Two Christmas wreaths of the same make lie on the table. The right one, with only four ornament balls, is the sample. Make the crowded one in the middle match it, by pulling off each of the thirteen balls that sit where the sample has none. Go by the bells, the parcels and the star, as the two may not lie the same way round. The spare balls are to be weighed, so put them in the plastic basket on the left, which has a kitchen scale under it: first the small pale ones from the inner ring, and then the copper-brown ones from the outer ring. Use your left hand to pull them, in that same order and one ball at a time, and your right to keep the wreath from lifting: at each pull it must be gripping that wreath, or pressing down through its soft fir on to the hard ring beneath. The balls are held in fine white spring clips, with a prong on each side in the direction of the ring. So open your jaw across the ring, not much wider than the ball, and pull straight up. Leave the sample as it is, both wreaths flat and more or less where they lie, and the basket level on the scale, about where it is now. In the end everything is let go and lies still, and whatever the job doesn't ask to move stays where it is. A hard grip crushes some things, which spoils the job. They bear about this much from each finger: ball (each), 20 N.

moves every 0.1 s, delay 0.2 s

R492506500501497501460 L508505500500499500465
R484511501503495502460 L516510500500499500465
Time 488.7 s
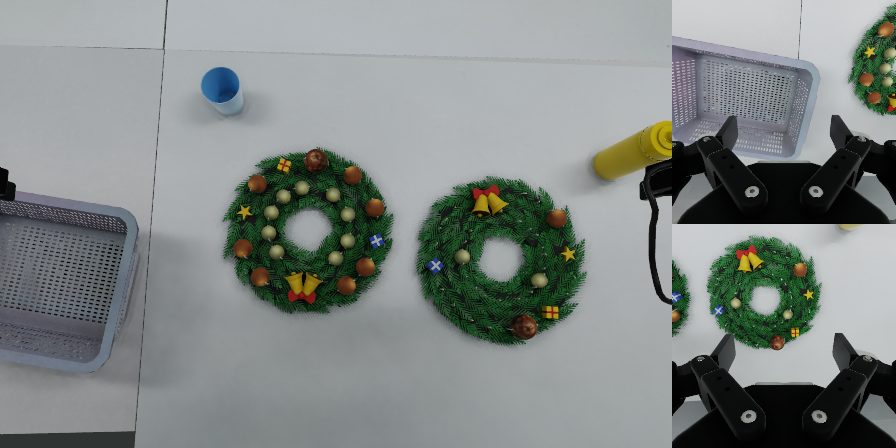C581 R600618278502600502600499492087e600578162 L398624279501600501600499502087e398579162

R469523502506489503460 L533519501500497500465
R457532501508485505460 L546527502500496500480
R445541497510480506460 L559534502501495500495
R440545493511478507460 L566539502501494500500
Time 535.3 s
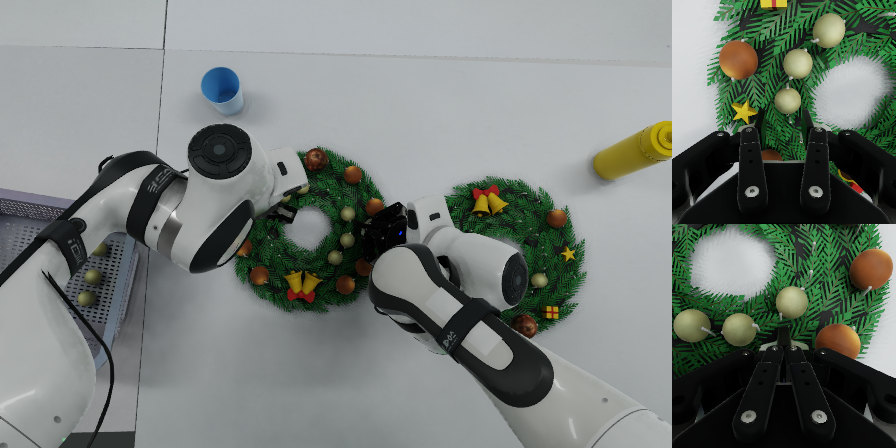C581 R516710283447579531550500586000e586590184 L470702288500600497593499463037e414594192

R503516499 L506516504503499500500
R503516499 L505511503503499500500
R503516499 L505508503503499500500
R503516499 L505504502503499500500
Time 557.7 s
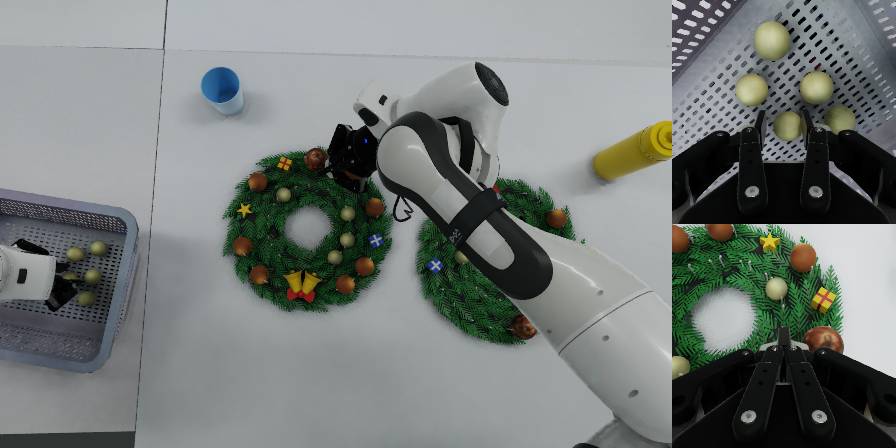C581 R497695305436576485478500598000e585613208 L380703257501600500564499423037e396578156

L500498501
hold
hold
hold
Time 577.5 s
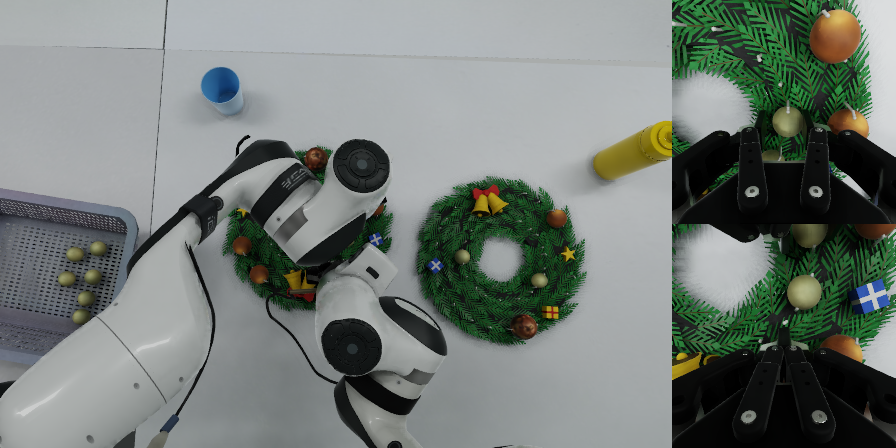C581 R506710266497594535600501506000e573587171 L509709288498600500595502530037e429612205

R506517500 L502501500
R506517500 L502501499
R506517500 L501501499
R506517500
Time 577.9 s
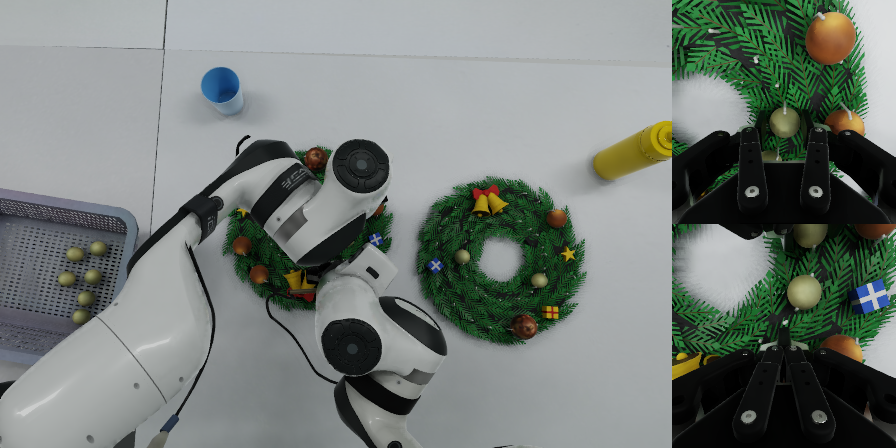C581 R506710266497594535600501506000e573587171 L509709289499600501595501530037e429612205

R506517500
R506517500
R506517500
R506517500
R506517500
R506517500
R506516500
R506514500
R506514500 L500499499499500500490
R506514500 L499499499499500500490
R506514500 L499499499499500500491
R506514500
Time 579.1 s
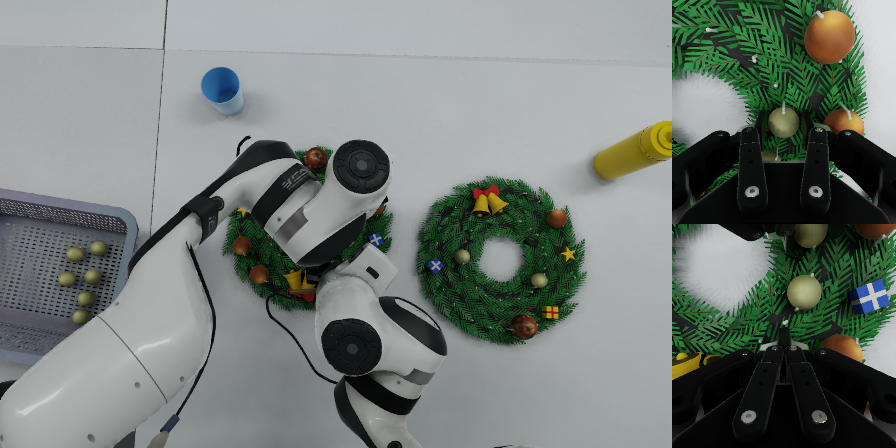C581 R506710266497594535600501506000e573587171 L509710289499600501595500530032e429612205

R506514500
R506514500
R506514500
R506514500
R506514500
R506514500
R506514500 L499497499
R506514500 L499494499
R506514499 L500490499
R506514500 L500486499
R506514499 L500477500
R506514499 L500469500
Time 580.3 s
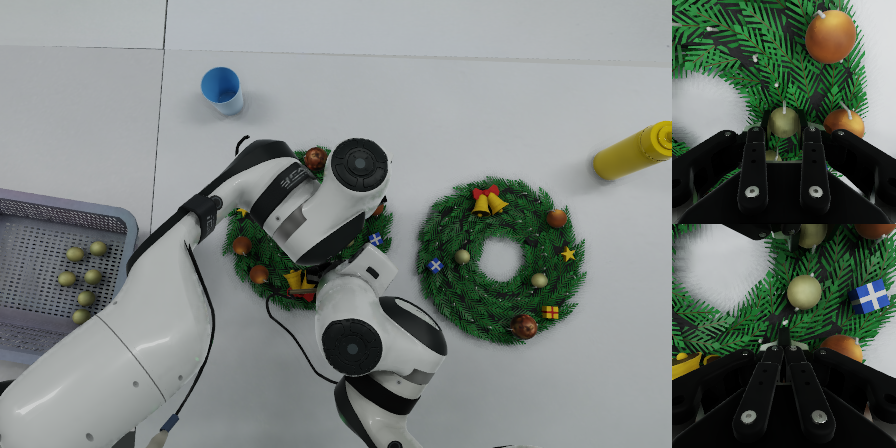C581 R506710266497594535600501506000e573587171 L509709289500600500595500531028e429612205

R506514499 L500458500
R506514499 L499450501
R506514499 L498461501
R506514499 L498475501
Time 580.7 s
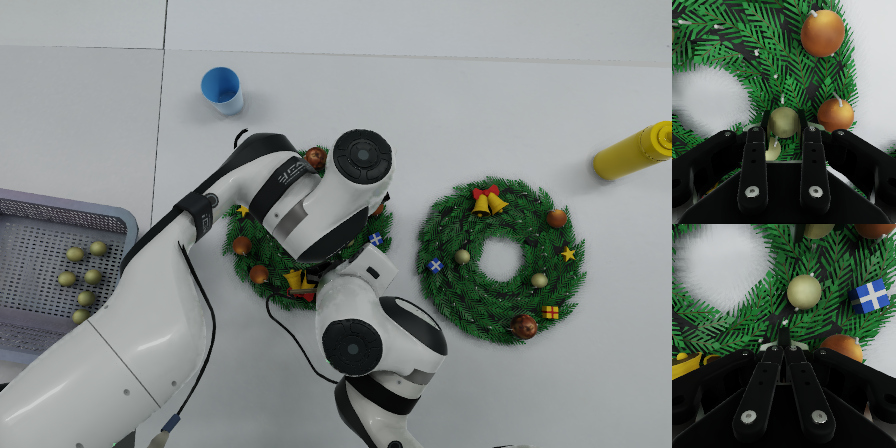C581 R506710266497594535600501506000e573587171 L510702288500600499595501531028e429611204

R506514499 L498490500
R506514499 L499498500
R506514499
R506514499
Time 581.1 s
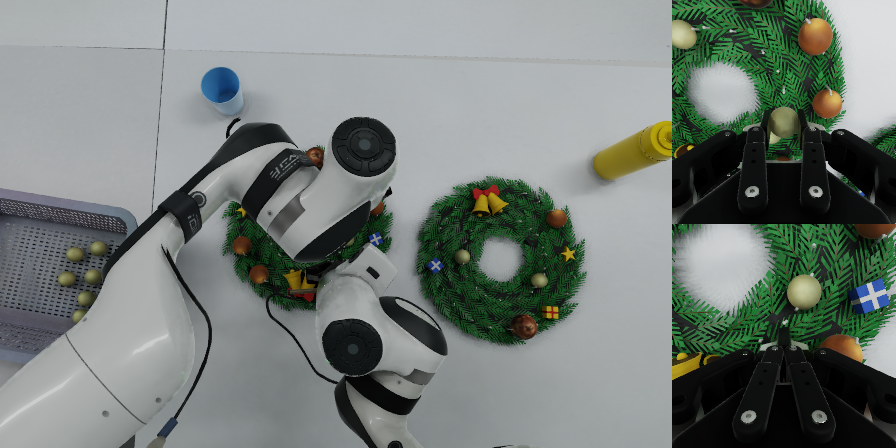C581 R506710266497594535600501506000e573587171 L510694289500600499595500531028e428609203

R506514499
R506514499
R506514499
R506514499
R506514499
R506514499
R506514499
R506514499
R506514499
R506514499
R506514499
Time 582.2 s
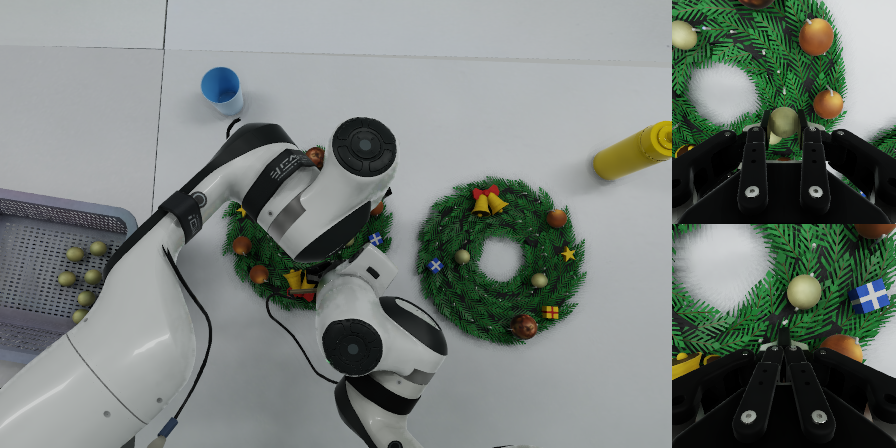C581 R506710266497594535600501506000e573587171 L509695289499600499595501530028e428609203

R506514499
R506514499
R506514499 L492492499
R506514499 L485486498
R506514499 L465479495
R506514499 L447474491
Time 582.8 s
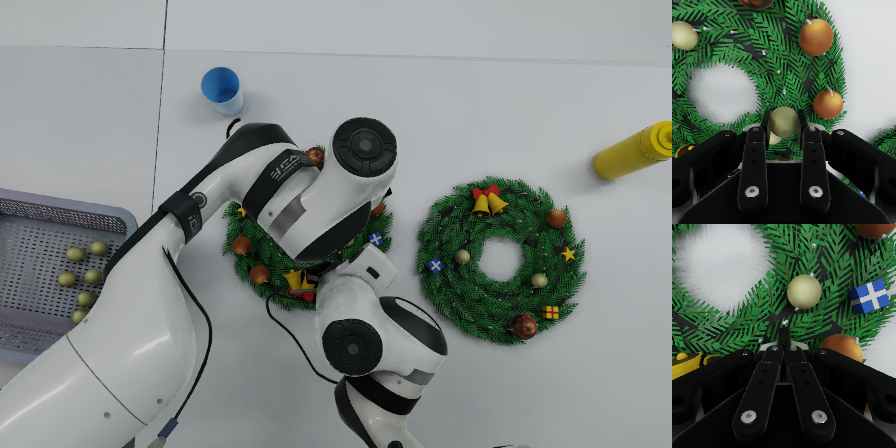C581 R506710266497594535600501506000e573587171 L509694289499600500595501530028e428608202

R506514499 L427473486
R506514499 L415473483
R506514499 L410476480
R506514499 L410479479
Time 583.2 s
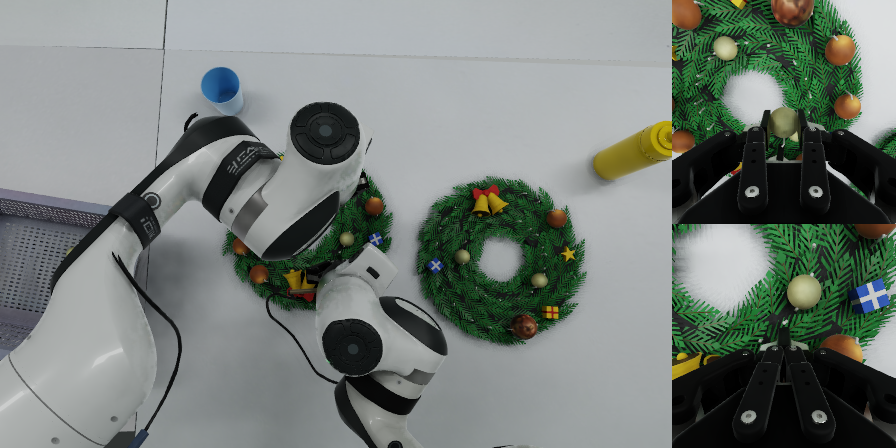C581 R506710266497594535600501506000e573587171 L496686289500600499595501530028e422601198

R506514499 L411484478
R506514499 L412487478502501500500
R506514499 L413489479
R506514499 L414491480
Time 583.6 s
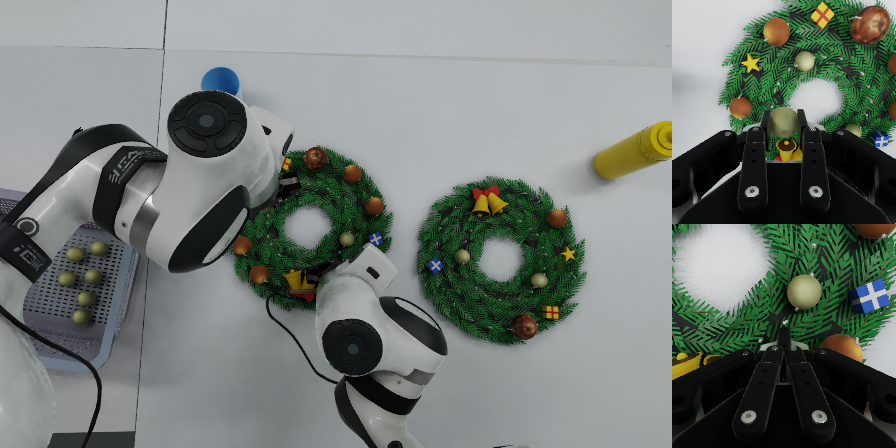C581 R506710266497594535600501506000e573587171 L470678287500600498595501530028e411589186

R506514499 L415492481
R506514499 L416494482503501500500
R506514499 L417496482503501500500
R506514499 L417499482503501500500
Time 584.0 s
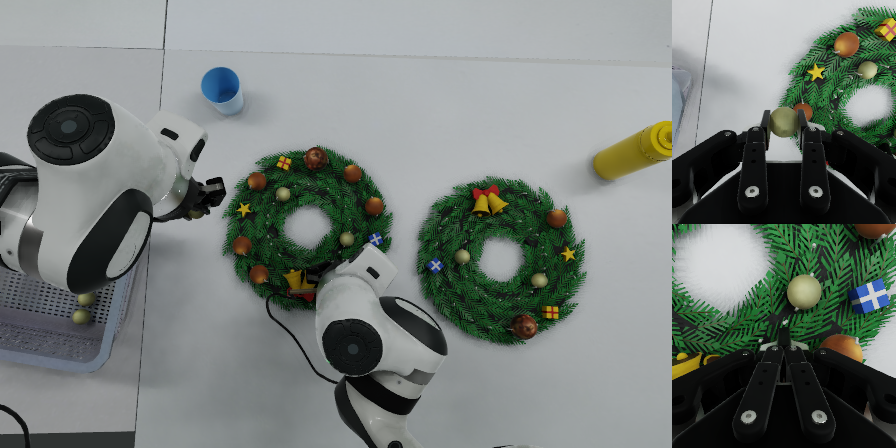C581 R506710266497594535600501506000e573587171 L443673283500600497595501530028e405582174

R506514499 L417502483
R506514499 L418504484
R506514499 L418509485502502501500
R506514499 L419513485
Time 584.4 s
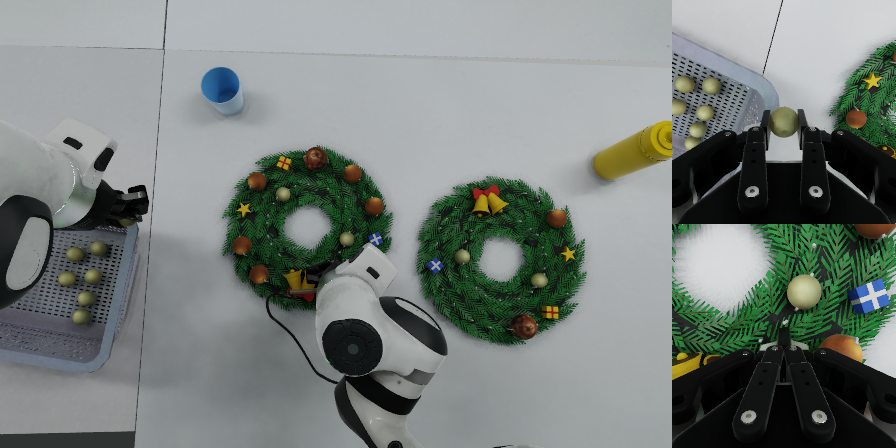C581 R506710266497594535600501506000e573587171 L417671279501600498596500530028e401579164

R506514499 L422522486
R506514499 L424529487
R506514499 L433543489
R506514499 L442553490
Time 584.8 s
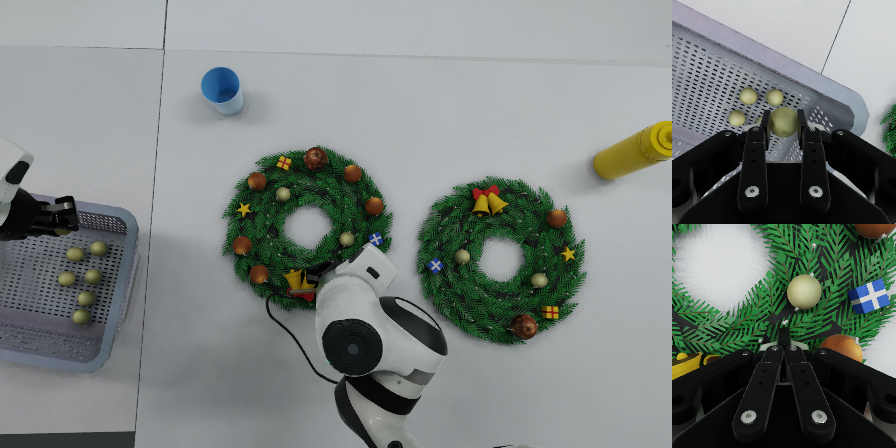C581 R506710266497594535600501506000e573587171 L391674276501600498596500529028e398578161

R506514499 L462559494
R506514499 L478562499
R506514499 L491554503
R506514499 L497546504
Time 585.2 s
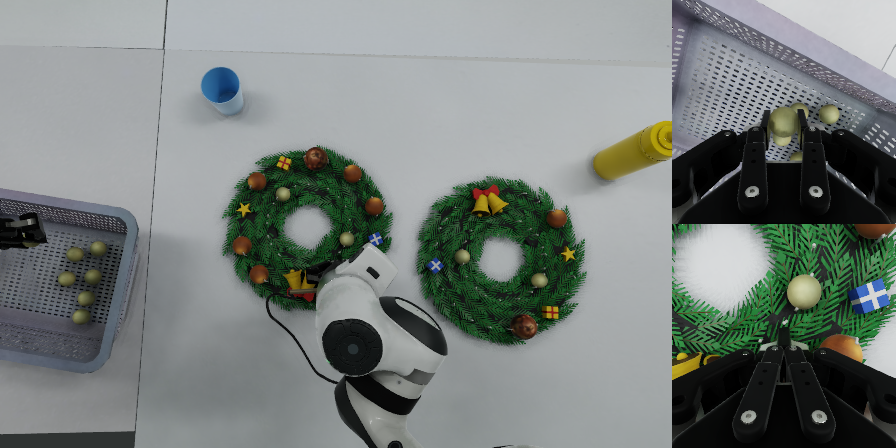C581 R506710266497594535600501506000e573587171 L374686272501600499596499529028e395579162

R506514499 L498535504500503502500
R506514499 L498528504501503502500
R506514499 L499520504501502502516
R506514499 L499515503501502502516
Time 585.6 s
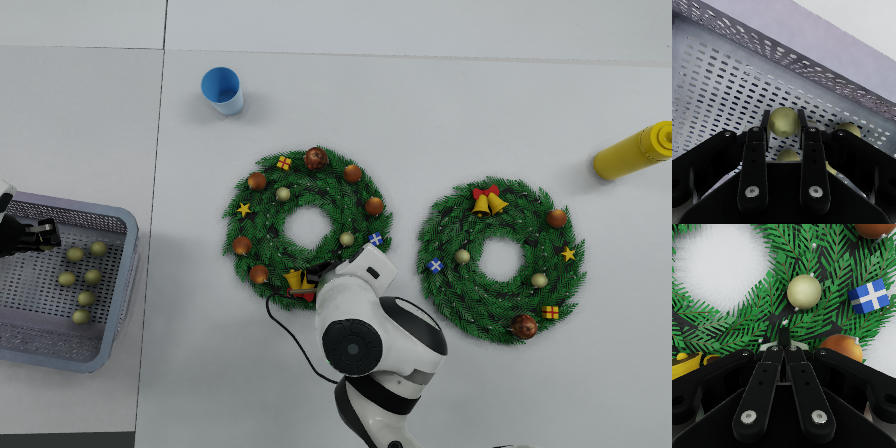C581 R506710266497594535600501506000e573587171 L373698272501600499596499529028e394580167

R506514499 L499511503501502502516
R506514499 L499509503
R506514499 L499508503
R506514499 L499508503
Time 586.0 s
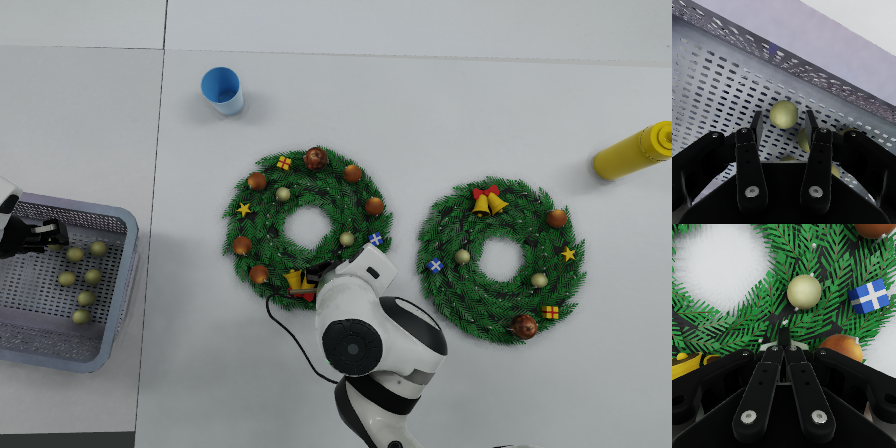C581 R506710266497594535600501506000e573587171 L372701272501600499596499529044e393580169

R506514499 L499508502
R506514499 L499508502
R506514499 L499506501
R506514499 L498503501
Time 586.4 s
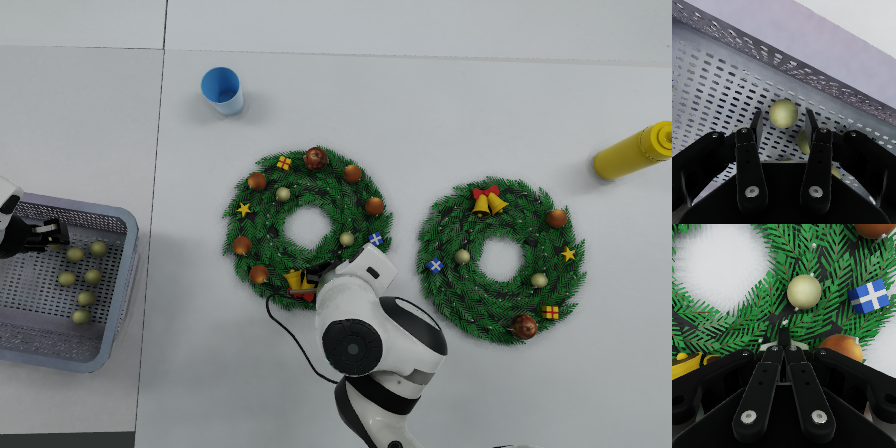C581 R506710266497594535600501506000e573587171 L373702273501600500596499529044e393581169

R506514499 L497501500
R506514499 L497499500
R506514499 L498498500
R506514499
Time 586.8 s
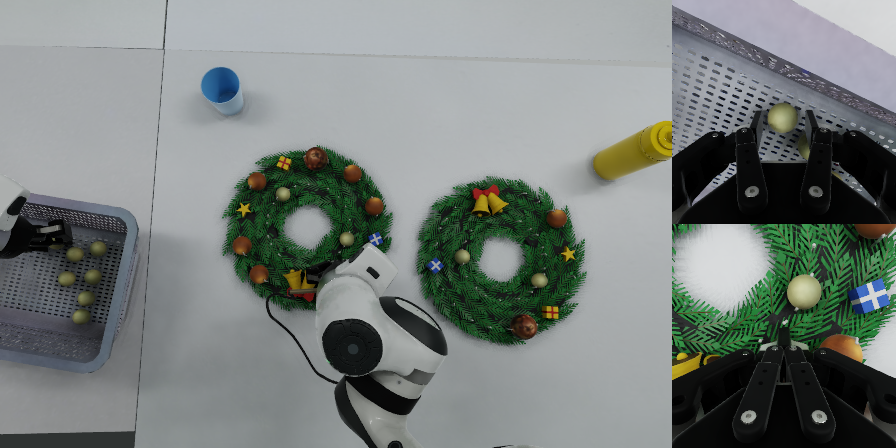C581 R506710266497594535600501506000e573587171 L372703273500600500596500527044e393581170

R506514499
R506514499 L501498501
R506514499
R506514499
R506514499
R506514499
R506514499
R506514499
R506514499
R506514499
R506514499
R506514499
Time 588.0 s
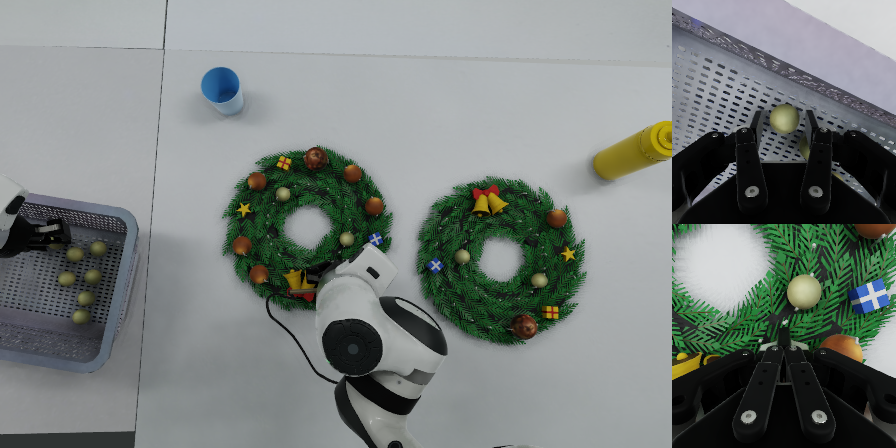C581 R506710266497594535600501506000e573587171 L372703273500600500596500527044e393581170

R506514499 L500490499
R506514499 L500480499
R506514499 L504460499
R506514499 L508443497
R506514499 L526434499
R506514499 L542432500
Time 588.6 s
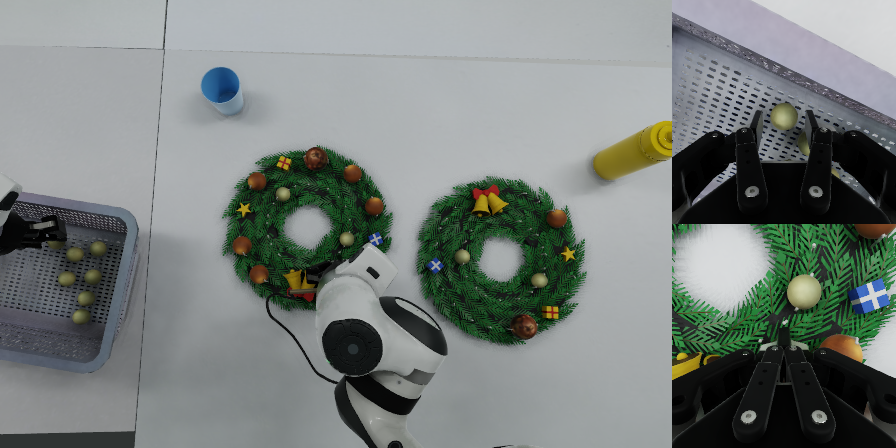C581 R506710266497594535600501506000e573587171 L372698274499600500596500528044e394580168

R506514499 L562444503
R506514499 L574457505
R506514499 L580473507
R506514499 L582483508
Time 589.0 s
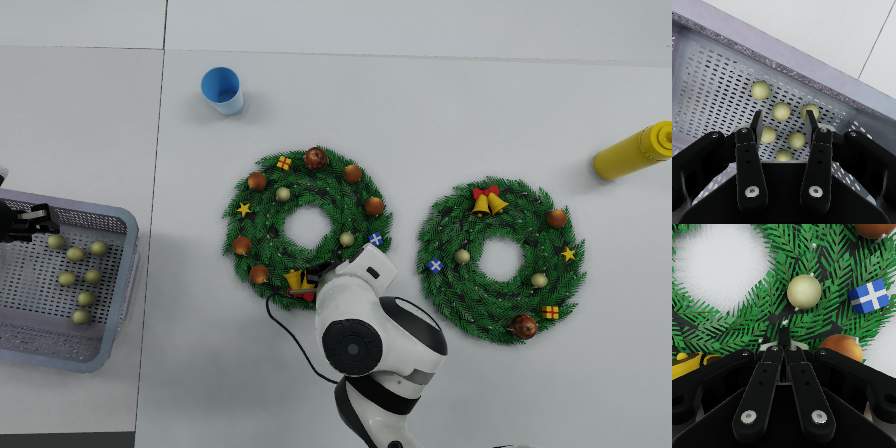C581 R506710266497594535600501506000e573587171 L384678275498600501596501528044e397578160

R506514499 L582491509
R506514499 L582495510498500498500
R506514499 L583500512498500498500
R506514499 L583504514497501498500
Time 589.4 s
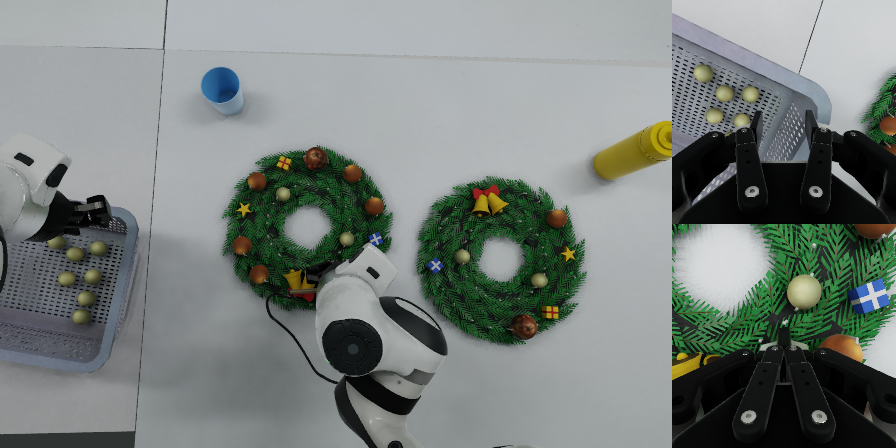C581 R506710266497594535600501506000e573587171 L408671277498600502596502528044e401578159

R506514499 L583509515497501498500
R506514499 L582511517497501498500
R506514499 L582514517497501499500
R506514499 L583515517497501499500
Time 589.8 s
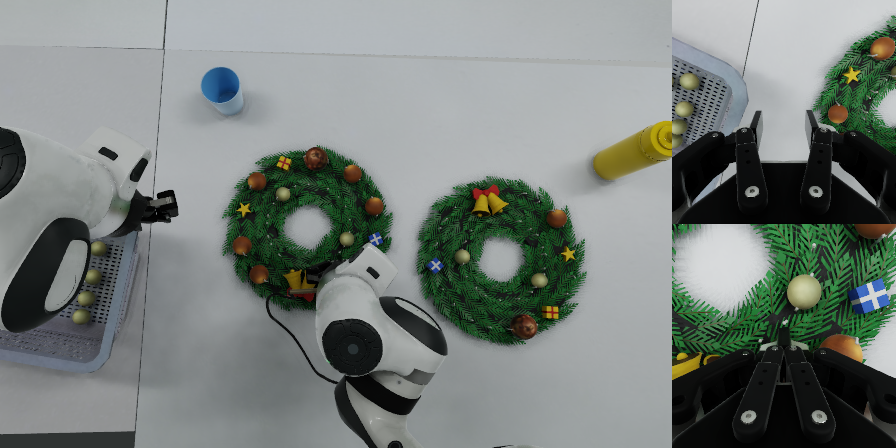C581 R506710266497594535600501506000e573587171 L433670279499600503596500528044e403579164

R506514499 L583517517496501499500
R506514499 L584518518496500499500
R506514499 L583520518496500499500
R506514499 L584522519497500499500
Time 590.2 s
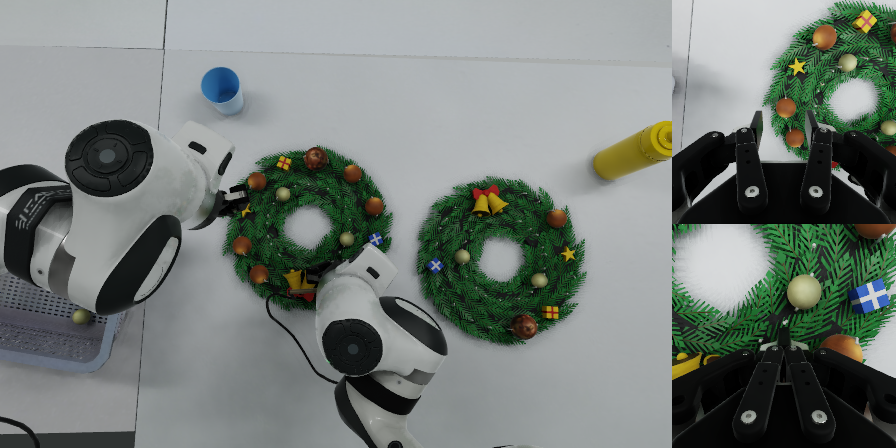C581 R506710266497594535600501506000e573587171 L458673282499600503596500528044e407583174

R506514499 L584525518497501500500
R506514499 L584527518497501500500
R506514499 L584529517497501500500
R506514499 L585532518497501499500
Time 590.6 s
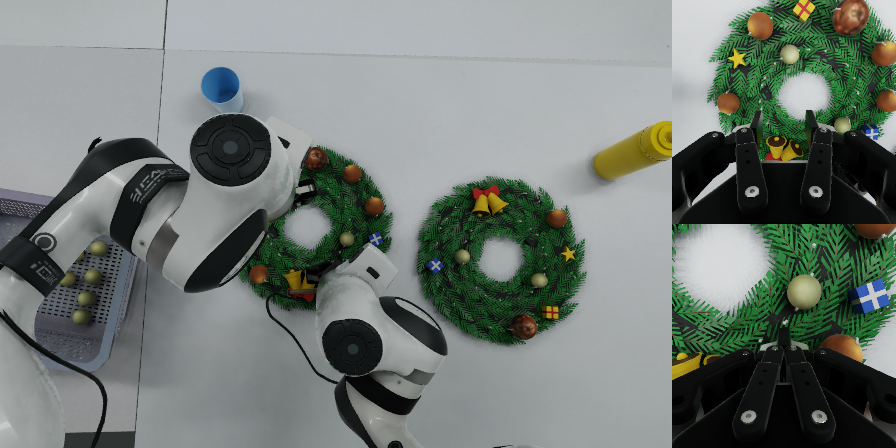C581 R506710266497594535600501506000e573587171 L482678285499600503596500528044e414590187

R506514499 L582535518497500499500
R506514499 L580539518497500500500
R506514499 L567544516497500500500
R506514499 L556548515
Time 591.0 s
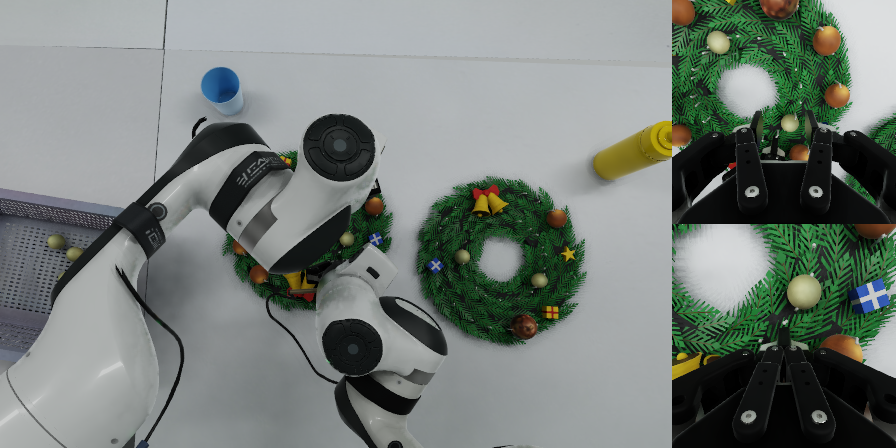C581 R506710266497594535600501506000e573587171 L506685288500600502596499528044e425603198

R506514499 L535548512
R506514499 L519544509
R506514499 L507537506
R506514499 L503529504
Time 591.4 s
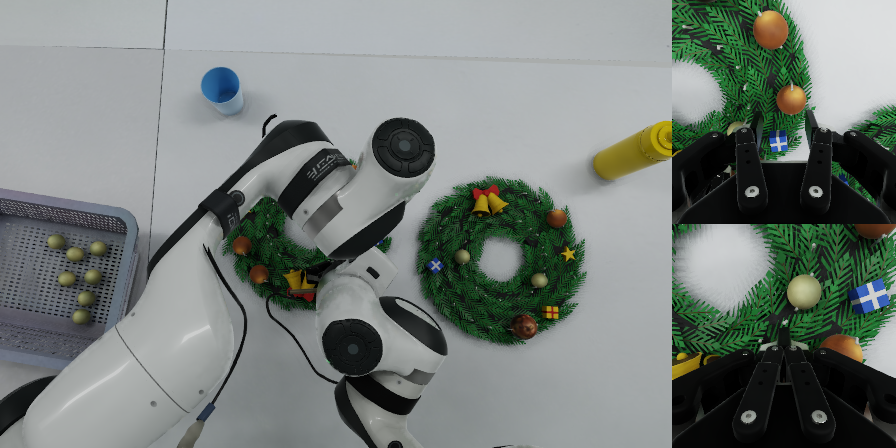C581 R506710266497594535600501506000e573587171 L521697291500600501596500528044e436618205

R506514499 L504524503
R506514499 L505522502
R506514499 L505518501
R506514499 L504515500
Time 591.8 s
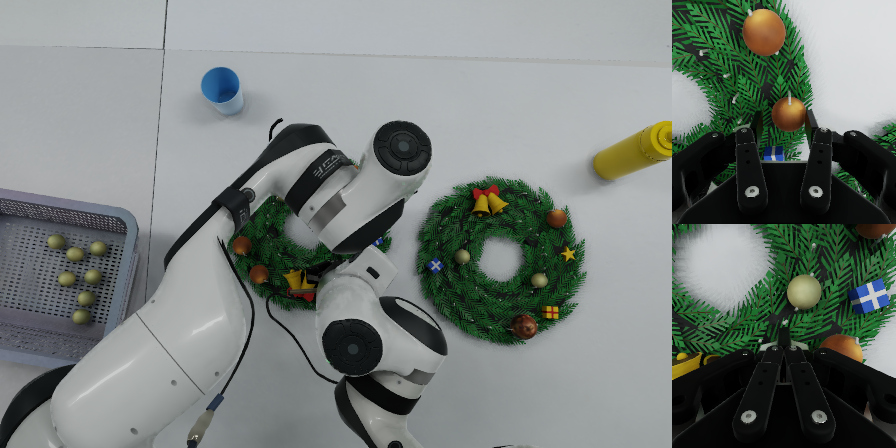C581 R506710266497594535600501506000e573587171 L521704292500600499596500529044e438622207

R506514499 L504512500
R506514499 L504510500
R506514499 L503510500
R506514499 L503510500
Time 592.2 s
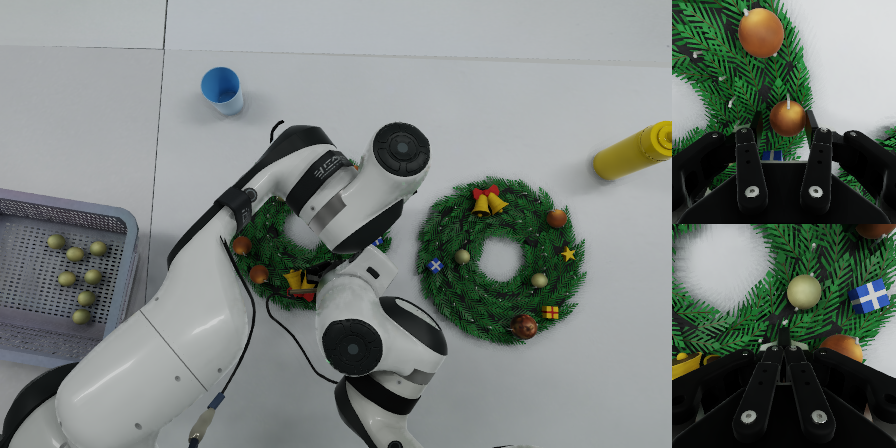C581 R506710266497594535600501506000e573587171 L522706292500600499596500529044e438623207

R506514499 L503509500
R506514499 L503507499
R506514499 L502504499
R506514499
R506514499
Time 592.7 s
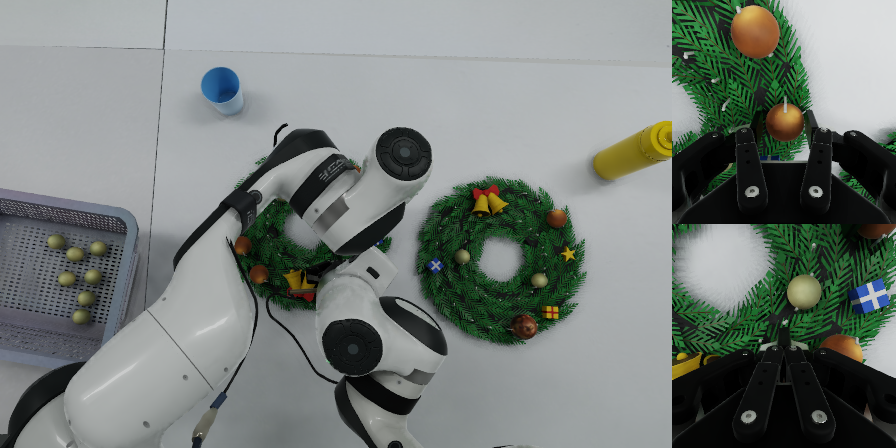C581 R506710266497594535600501506000e573587171 L522709292500600500596500528044e439624207

R506514499 L499498500
R506514499 L499498500
R506514499 L499498500
R506514499 L499498500
R506514499 L499498500
R506514499 L499498500
R506514499 L500498500
R506514499 L500498500
R506514499 L500498500499500500489
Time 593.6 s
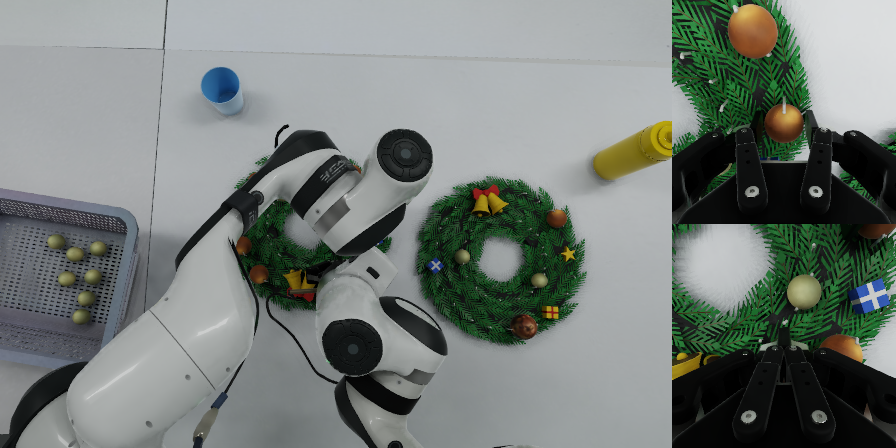C581 R506710266497594535600501506000e573587171 L523709292500600500596500528044e439624207

R506514499 L499499499499500500489
R506514499 L499499499499500500490
R506514499 L500500498
R506514499 L500500498
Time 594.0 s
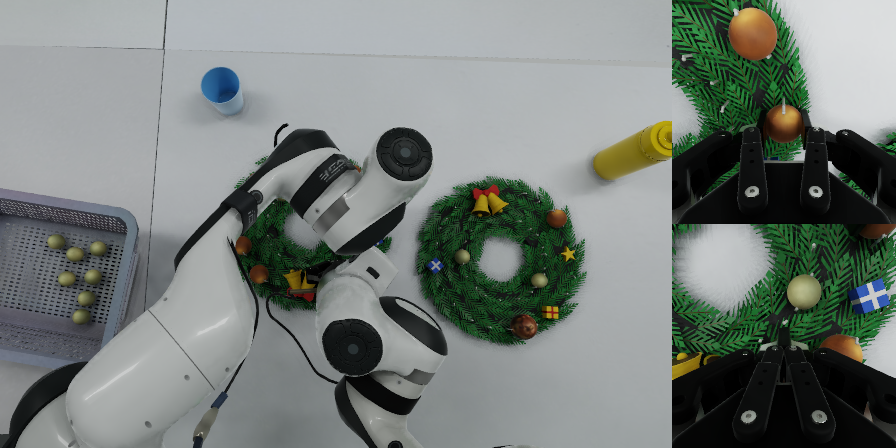C581 R506710266497594535600501506000e573587171 L522708292500600501596500528034e439624207

R506514499 L500500498
R506514499 L500500498
R506514499 L500500498
R506514499 L500500498
R506514499 L500500498
R506514499 L500498498
R506514499 L500495498
R506514499 L500491498
R506514499 L500486499
R506514499 L500478499
R506514499 L502471499
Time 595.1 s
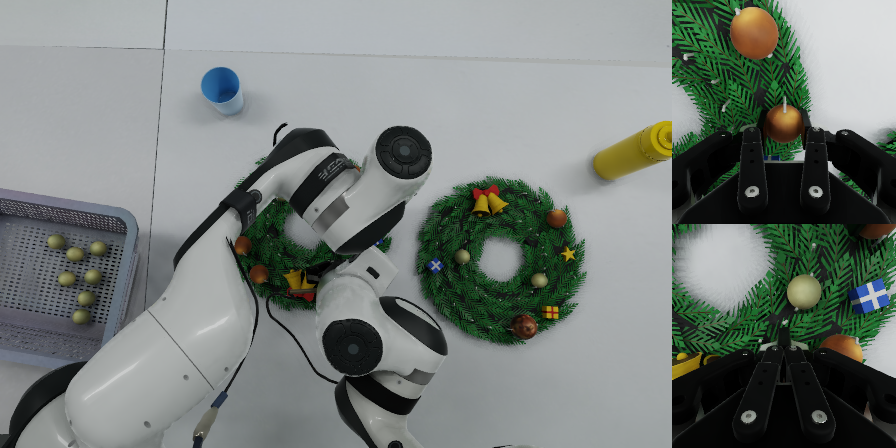C581 R506710266497594535600501506000e573587171 L522708292500600500596500528034e439624207

R506514499 L503461499
R506514499 L502455501
R506514499 L502466501
R506514499 L503480500
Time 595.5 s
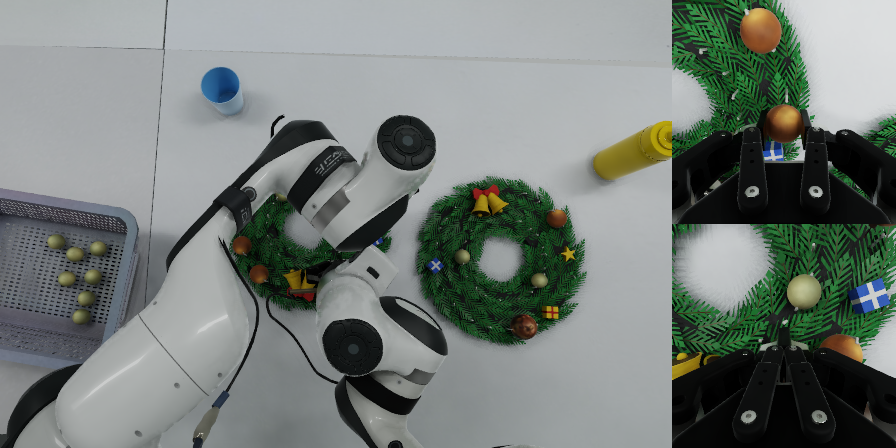C581 R506710266497594535600501506000e573587171 L522700292500600498596501528034e439623207

R506514499 L504494500
R506514499 L504501499
R506514499 L504503500
R506514499 L503503500
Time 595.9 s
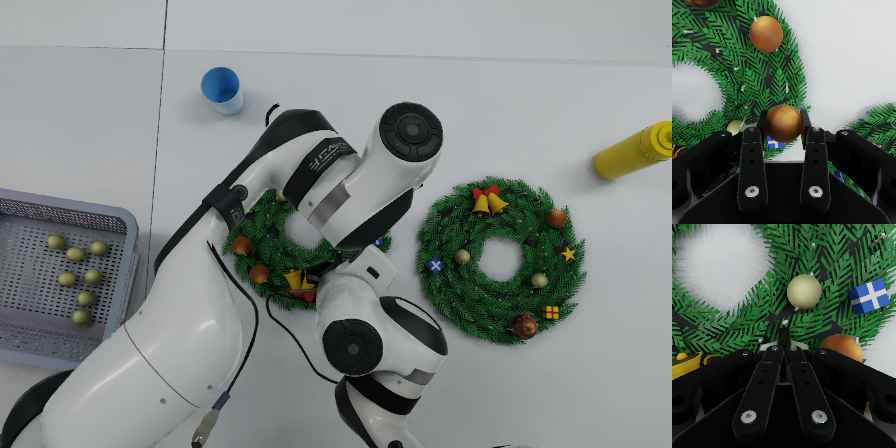C581 R506710266497594535600501506000e573587171 L522693292500600499596501528034e439621206

R506514499 L503503500
R506514499 L502503501
R506514499 L502503502
R506514499 L501502502
R506514499 L501501503
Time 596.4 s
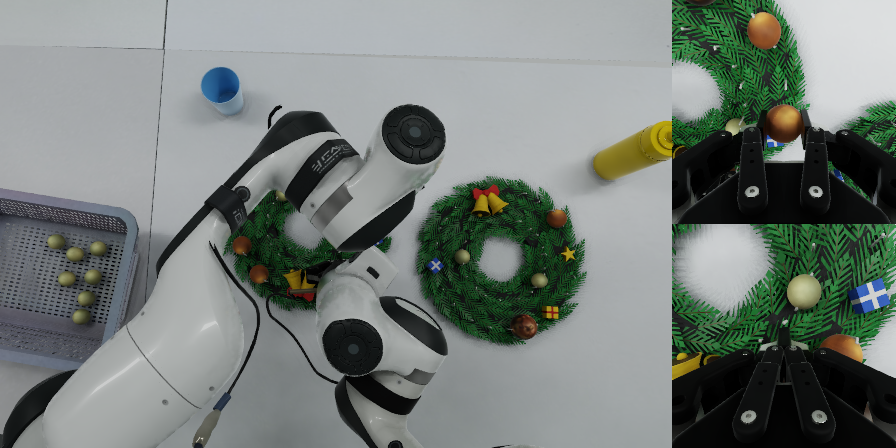C581 R506710266497594535600501506000e573587171 L522693291500600499596501527034e439622206

R506514499 L501500503
R506514499 L501499503
R506514499 L501499503
R506514499 L501499503
R506514499
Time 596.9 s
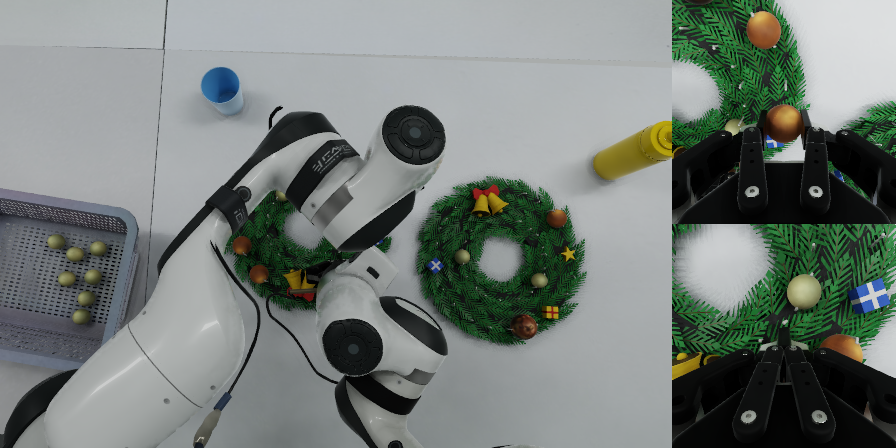C581 R506710266497594535600501506000e573587171 L522694291500600499596501527034e439622206

R506514499
R506514499
R506514499
R506514499
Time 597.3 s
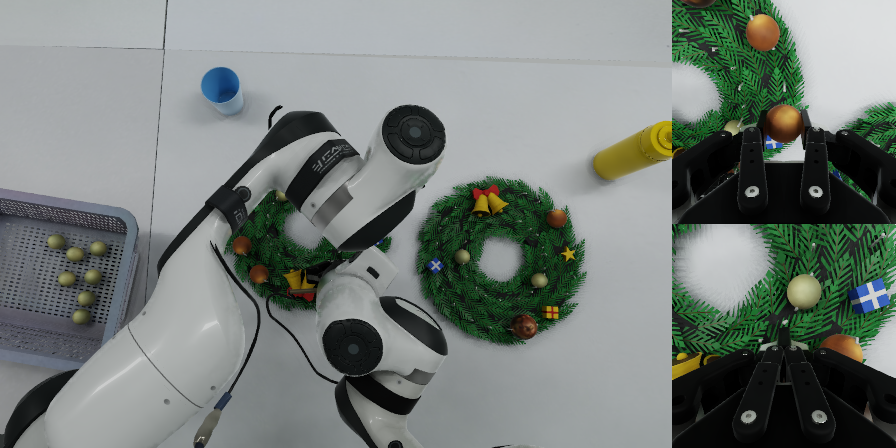C581 R506710266497594535600501506000e573587171 L522693292500600499596500527034e439622206

R506514499
R506514499
R506514499
R506514499
R506514499 L496492499
R506514499 L493485498
R506514499 L478474492
R506514499 L463465486
R506514499 L441461477
R506514499 L424461468
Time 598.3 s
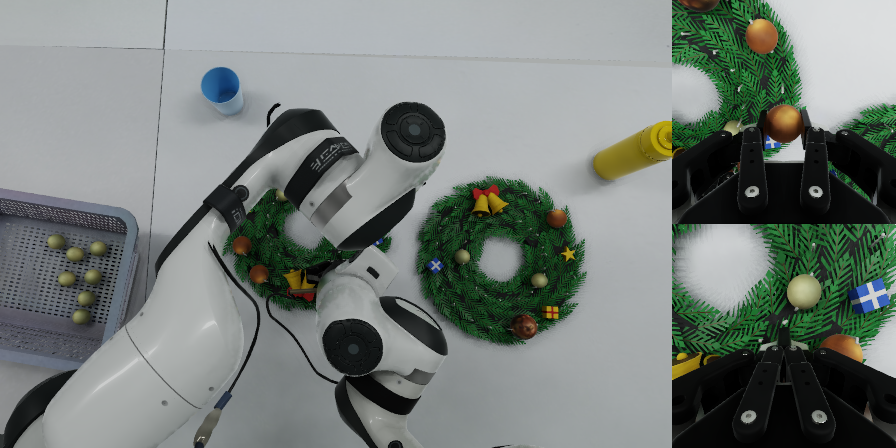C581 R506710266497594535600501506000e573587171 L522691293501600501596499528034e438620205

R506514499 L413467459498502501500
R506514499 L407474453498503501500
R506514499 L405482448498503501500
R506514499 L406487446498503501500
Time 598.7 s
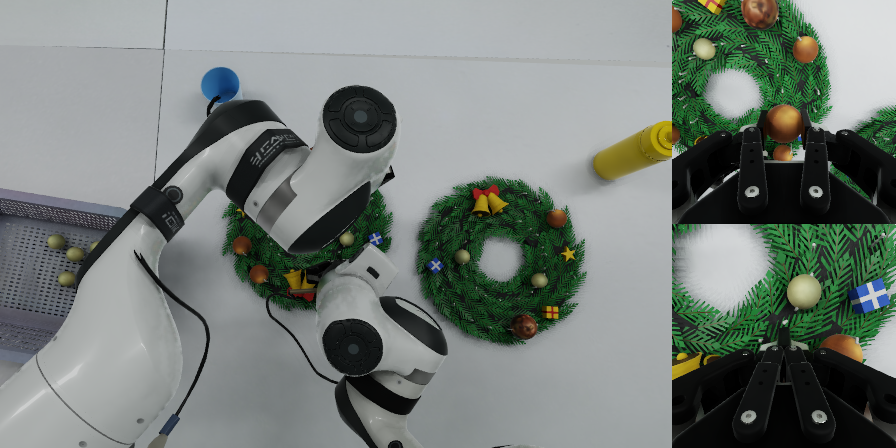C581 R506710266497594535600501506000e573587171 L505679292501600502595499530034e427605199

R506514499 L407492446498502502500
R506514499 L408494447
R506514499 L409496449
R506514499 L410497451
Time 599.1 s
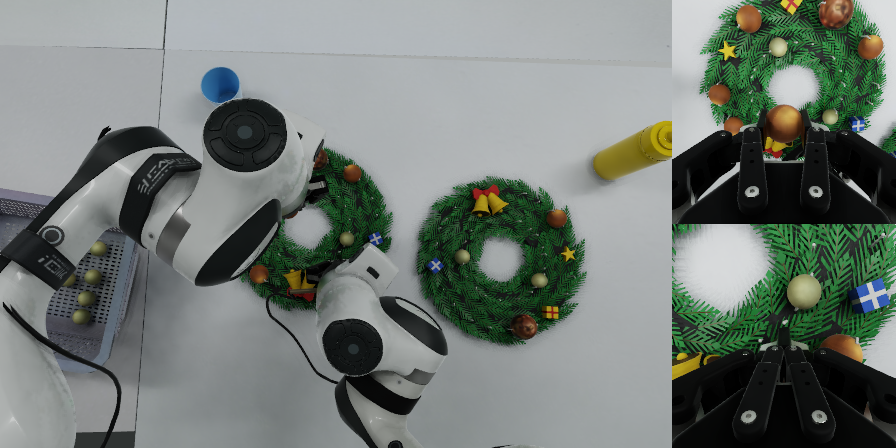C581 R506710266497594535600501506000e573587171 L481673284500600500596500529034e414589185

R506514499 L410499451
R506514499 L411500451
R506514499 L413502451
R506514499 L414504451
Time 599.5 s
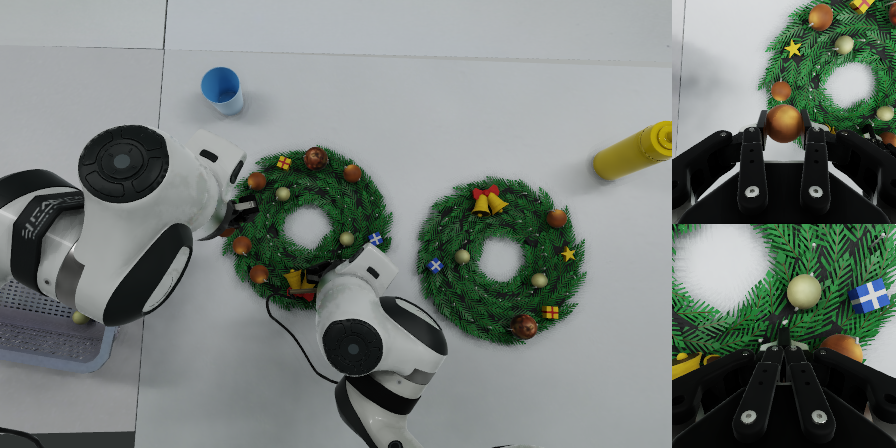C581 R506710266497594535600501506000e573587171 L456670276499600499596501529034e407581169

R506514499 L415507451
R506514499 L417509452
R506514499 L418512452
R506514499 L420514452
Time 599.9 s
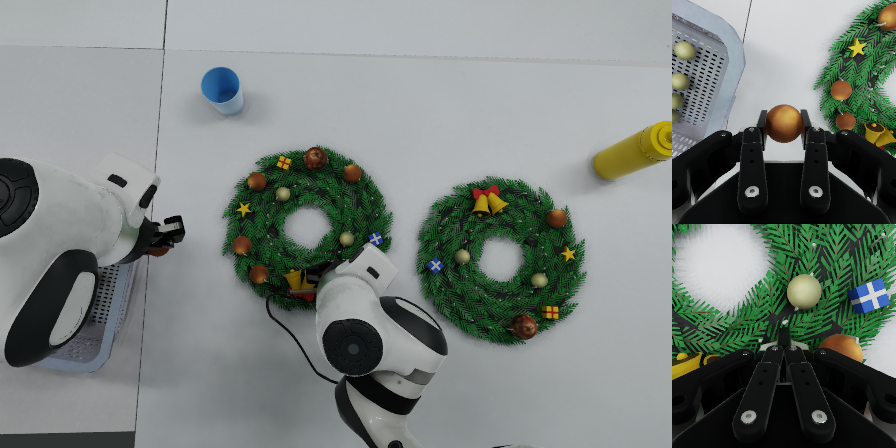C581 R506710266497594535600501506000e573587171 L430670268498600499596502529034e402578155

R506514499 L422518453
R506514499 L423521454
R506514499 L425527455
R506514499 L426532456
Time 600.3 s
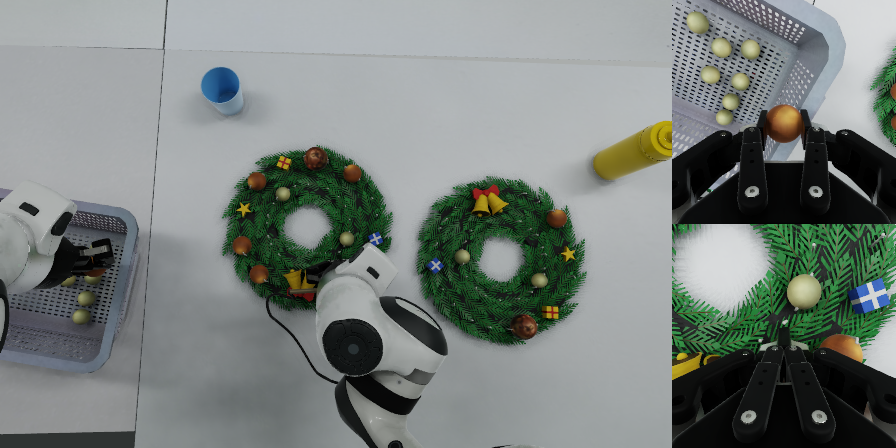C581 R506710266497594535600501506000e573587171 L406672260499600499596501529034e400577144

R506514499 L434541459501503500500
R506514499 L441548461501503501500
R506514499 L459552467500503502500
R506514499 L475553473500503502500
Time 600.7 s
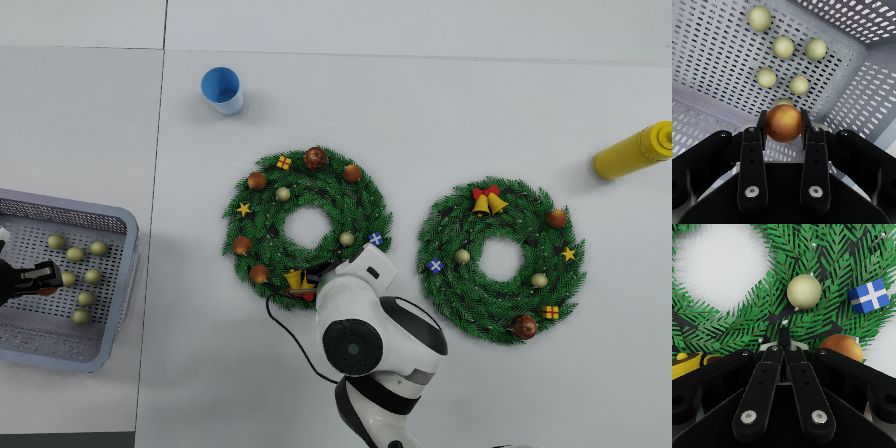C581 R506710266497594535600501506000e573587171 L384680253501600500595499530034e398577140

R506514499 L488547479499504502500
R506514499 L495542484499504502500
R506514499 L496535487499504502500
R506514499 L496529488499503502500
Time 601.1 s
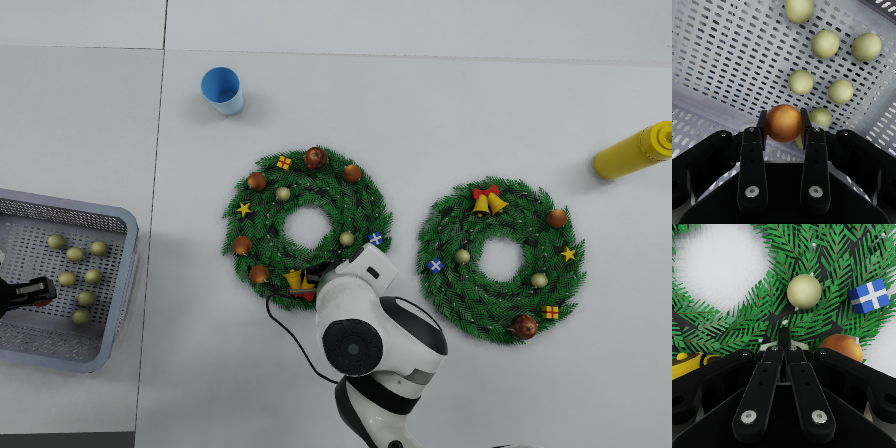C581 R506710266497594535600501506000e573587171 L376693248501600501595498530034e397577141

R506514499 L496521487499503502510
R506514499 L496516486498503502510
R506514499 L497511486499503502510
R506514499 L497509486499503501500
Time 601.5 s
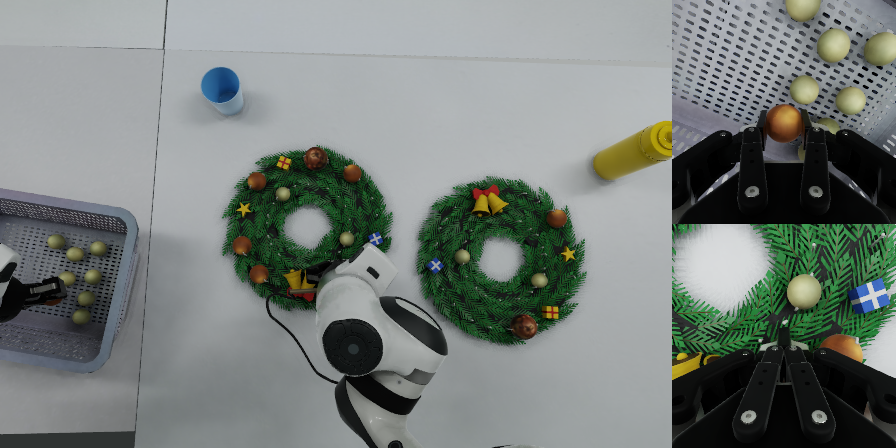C581 R506710266497594535600501506000e573587171 L376699249501600501595499530038e396577145

R506514499 L497508486499503501500
R506514499 L497508486499503501500
R506514499 L497507487
R506514499 L498503491
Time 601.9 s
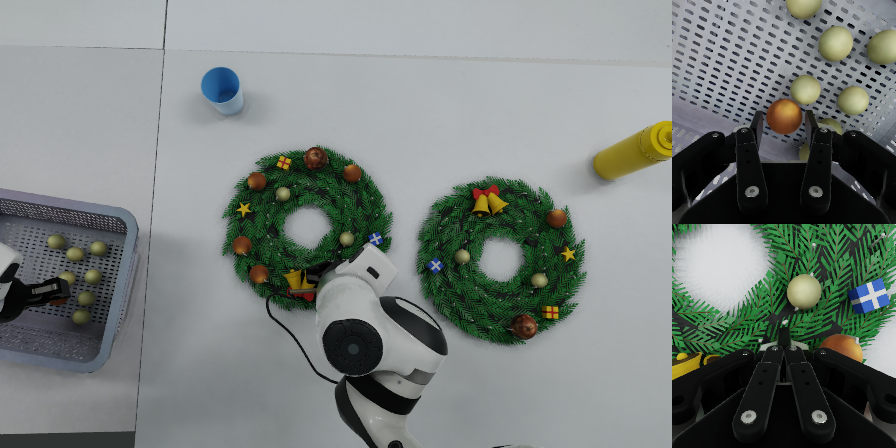C581 R506710266497594535600501506000e573587171 L376700248501600500596499529043e396577146

R506514499 L499500494
R506514499 L500497497
R506514499 L501495499
R506514499 L501495499
